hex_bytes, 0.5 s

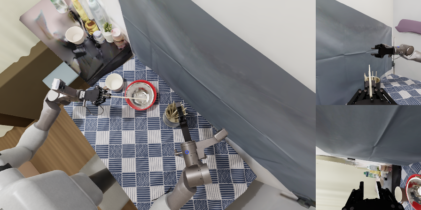R 79 600 136, -24 0 97, 15 99 4, 29. L -212 649 192, 96 -27 -9, -10 -2 -99, 5. Camera 997, 0 97 23, 100 0 0

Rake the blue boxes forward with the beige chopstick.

8008008008008008009707CA80C121AA9641874FFF
